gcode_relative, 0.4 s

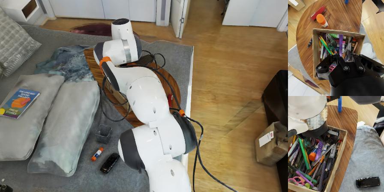R 691 72 117, -8 -5 -100, -59 81 1, 35. Camera -9 102 949, 59 -9 -80, -14 -99 0

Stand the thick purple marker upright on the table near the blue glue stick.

G91 G1 X4.9 Y-0.7 Z-6.3 A0.0 B0.0 C0.0 S34.4
